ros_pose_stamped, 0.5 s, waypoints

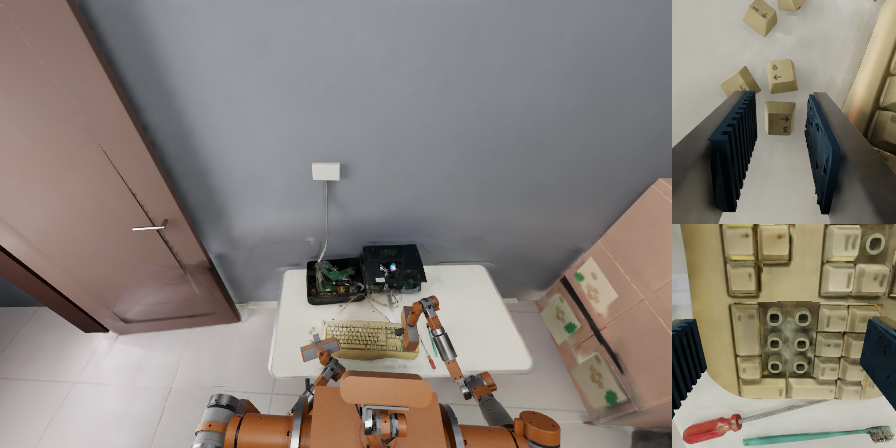R 447 -207 76, 0 0 -100, 100 1 0, 70. L 428 195 32, 52 20 -83, 35 -94 -1, 23. Camera -105 76 1374, 70 3 -71, 5 -100 0
right_pose: {position: {x: 0.4469, y: -0.2065, z: 0.0762}, orientation: {x: -0.705, y: -0.710, z: 0.000, w: 0.003}}
right_gripper: {position: 0.0702}
left_pose: {position: {x: 0.4277, y: 0.1953, z: 0.0317}, orientation: {x: -0.942, y: -0.170, z: -0.285, w: 0.054}}
left_gripper: {position: 0.0233}

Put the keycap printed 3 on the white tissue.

right_gripper: {position: 0.0701}
left_pose: {position: {x: 0.4314, y: 0.1956, z: 0.0256}, orientation: {x: -0.943, y: -0.168, z: -0.283, w: 0.050}}
left_gripper: {position: 0.0229}
